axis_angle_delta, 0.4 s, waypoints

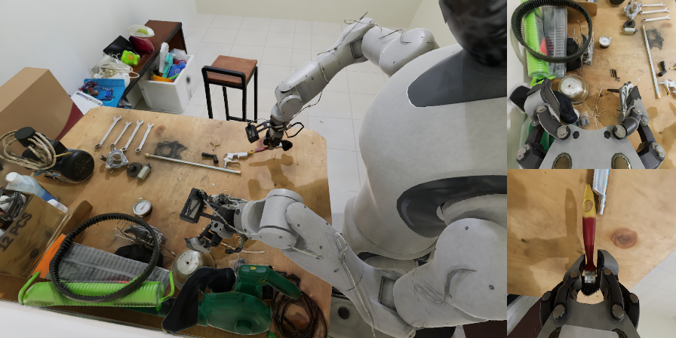R 333 -295 52, 19 8 -98, 36 -93 -1, 19. L 479 137 228, 83 -8 -56, -9 -100 1, 120. Camera 304 355 812, 9 -57 -82, -99 -15 0

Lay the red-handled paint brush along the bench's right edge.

right position: 0.7 -9.0 -0.4; rotation: -0.04 0.01 -1.00 10.8; gripper: 0.0
left position: 0.0 0.0 0.0; gripper: 12.1
